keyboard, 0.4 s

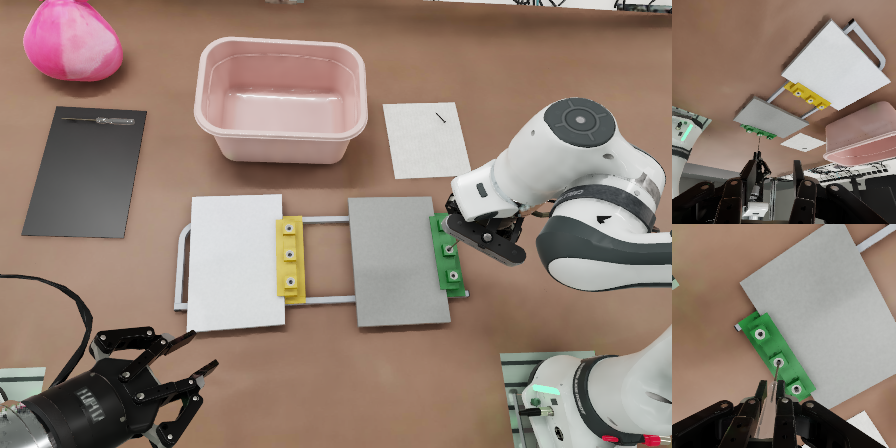R 312 725 285, 3 100 1, -87 2 49, 10. L -108 542 51, 56 67 49, -65 0 76, 38. Camera 859, 9 92 37, 99 -10 0

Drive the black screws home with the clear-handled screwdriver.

R> d1 f1 s1 e39 x10
